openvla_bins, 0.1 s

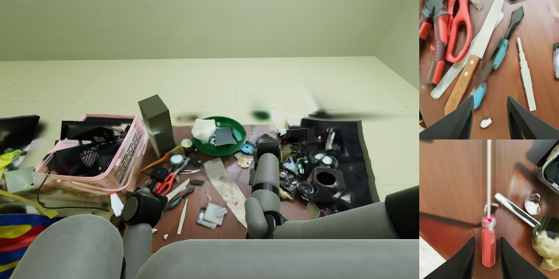R 187 191 799, -6 59 80, 98 19 -7, 25. L -162 211 670, 16 33 93, 93 27 -26, 33. Base. Camera 725, 0 -69 -72

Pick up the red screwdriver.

128 128 128 128 128 128 49 128 128 128 128 128 128 98 128 128 128
